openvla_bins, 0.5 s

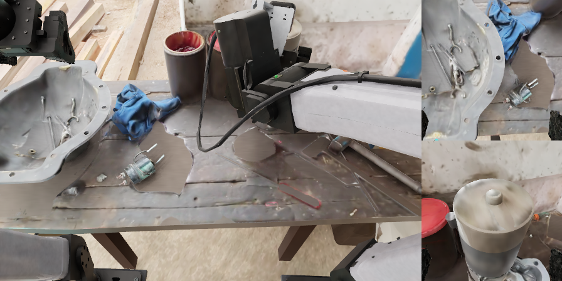R 119 -172 529, 37 -56 74, 93 26 -27, 93. L -264 -130 428, 4 18 98, 100 -1 -4, 94. Camera 567, -1 -63 -78

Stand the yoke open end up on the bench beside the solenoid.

144 101 155 132 148 170 255 128 128 128 128 128 128 255
